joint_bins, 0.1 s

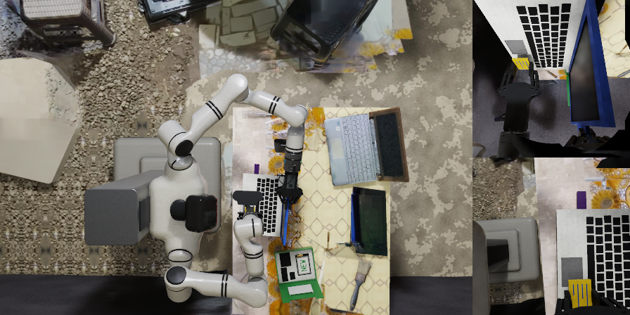R joints 90 85 -118 -98 -84 -106 188, 235 -41 124, 0 0 -100, 100 -4 0, 35. L joints -54 -70 111 66 37 76 -286, 363 4 265, -6 -94 -35, 100 -6 0, 6. Camera 201 215 1998, -1 -3 -100, 100 0 -1

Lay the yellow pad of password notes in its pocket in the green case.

119 120 131 121 130 126 122 87 132 129 127 134 128 124 128 0
